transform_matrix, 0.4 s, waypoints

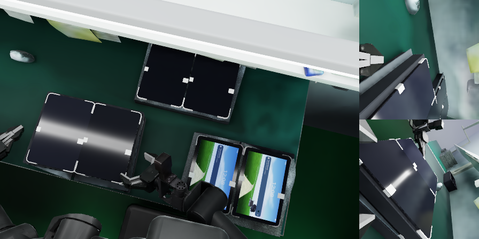R 252 222 110, 30 89 -34, 79 -43 -44, 107. L 271 629 85, 82 -39 -42, -43 -90 -1, 0. Camera 137 24 1300, 24 6 -97, 25 -97 0
right matrix: 0.543 0.786 0.297 0.252 0.136 -0.431 0.892 0.222 0.829 -0.444 -0.341 0.110; gripper: 0.107
left matrix: 0.377 -0.433 0.819 0.271 -0.188 -0.901 -0.390 0.629 0.907 -0.007 -0.421 0.085; gripper: 0.000

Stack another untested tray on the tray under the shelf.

right matrix: 0.540 0.786 0.300 0.253 0.137 -0.434 0.890 0.234 0.830 -0.440 -0.342 0.099
left matrix: 0.380 -0.437 0.815 0.272 -0.190 -0.900 -0.393 0.615 0.905 -0.006 -0.425 0.082
